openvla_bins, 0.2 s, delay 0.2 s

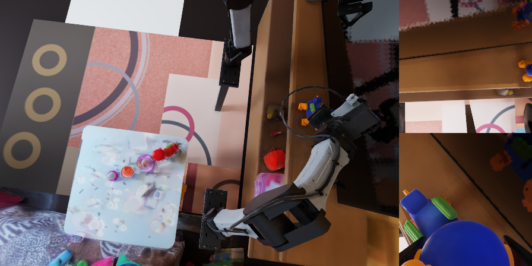R 431 -54 702, 41 -36 84, 77 62 -11, 61. L 408 -344 564, 45 24 86, -14 97 -19, 98. Camera 1091, 0 -17 -99

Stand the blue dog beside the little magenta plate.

128 128 128 128 128 128 50 128 128 128 128 128 128 255
